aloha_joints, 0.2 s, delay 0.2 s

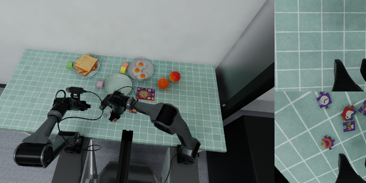R joints 66 122 -91 -1 64 5, 174 81 48, 1 1 -100, 88 -48 1, 31. L joints 2 59 -23 -5 38 7, 194 299 82, 35 0 -94, -1 -100 0, 29. Camera -153 -37 979, 46 3 -89, 9 -100 2
[0.041, 1.025, -0.403, -0.094, 0.670, 0.121, 0.29, 1.147, 2.127, -1.592, -0.016, 1.117, 0.084, 0.31]

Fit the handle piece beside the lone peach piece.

[0.041, 1.025, -0.403, -0.094, 0.670, 0.121, 0.30, 1.202, 2.232, -1.727, -0.010, 1.145, -0.249, 0.32]
